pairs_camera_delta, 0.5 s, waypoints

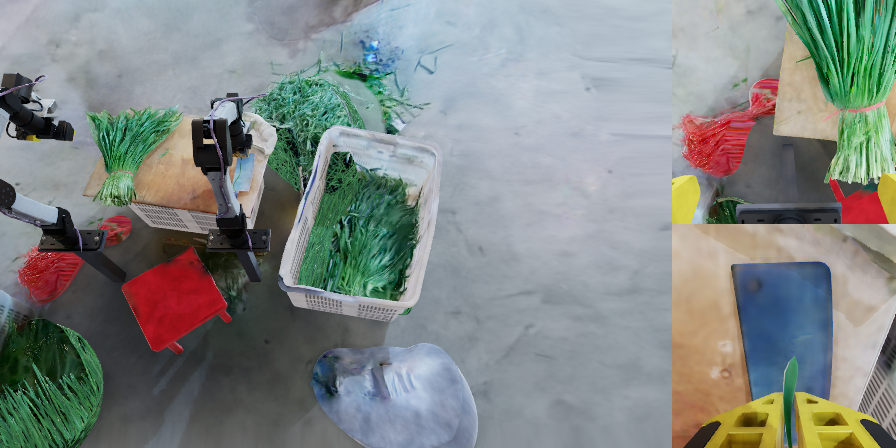R -339 -247 1547, -1 49 87, 100 5 -2, 5. L -887 -271 1350, 0 23 97, 100 1 0, 93. Camera 1333, 0 -46 -89

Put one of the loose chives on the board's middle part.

R: position x=-189 y=-67 z=+38 rotation rx=+1.4 ry=+1.8 rz=+2.5 grip=-2 | L: position x=+0 y=+0 z=+0 rotation rx=-0.1 ry=+0.0 rz=+0.0 grip=+1
